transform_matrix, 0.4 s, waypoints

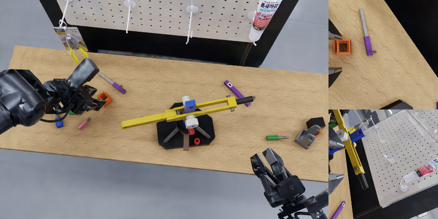R 355 -235 331, 83 55 -2, 49 -75 -44, 42. L 517 246 213, 38 -37 -85, -70 -72 0, 44. Camera 136 -7 1164, 36 4 -93, 11 -99 0
right matrix: 0.257 0.488 0.834 0.355 -0.362 -0.752 0.551 -0.235 0.896 -0.444 -0.017 0.331; gripper: 0.042
left matrix: 0.606 -0.698 0.381 0.517 -0.593 -0.716 -0.368 0.246 0.530 -0.003 -0.848 0.213; gripper: 0.044

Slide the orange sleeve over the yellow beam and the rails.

right matrix: 0.257 0.489 0.834 0.355 -0.361 -0.752 0.552 -0.235 0.897 -0.442 -0.017 0.331; gripper: 0.043
left matrix: 0.643 -0.667 0.376 0.523 -0.575 -0.745 -0.339 0.260 0.506 0.002 -0.862 0.183
